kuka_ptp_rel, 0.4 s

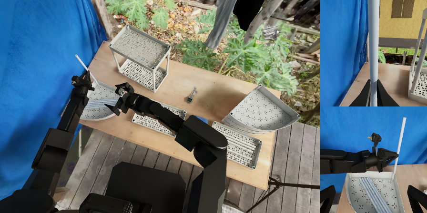R joints -56 8 82 -72 -55 15 5, 460 198 268, 20 95 -22, 98 -20 0, 98. L joints 23 -27 -12 52 29 -3 17, 601 410 166, 100 7 2, 7 -100 0, 8. Camera 191 -90 1026, 33 8 -94, 21 -98 -1

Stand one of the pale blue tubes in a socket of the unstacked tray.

R: GRIP(99.5)
L: PTP_REL {A1 -0.09, A2 -0.20, A3 -0.14, A4 0.46, A5 0.04, A6 -0.06, A7 -2.75}
L: GRIP(0.0)
